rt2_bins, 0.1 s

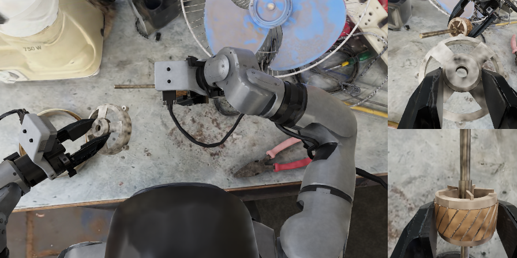R 299 16 73, 16 52 -84, 98 -2 18, 50. L 207 159 138, 53 -77 -35, -74 -63 25, 36. Camera 96 0 657, 19 -2 -98, -8 -100 0

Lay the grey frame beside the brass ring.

0 128 131 124 119 133 127 159 125 127 117 145 129 126 190
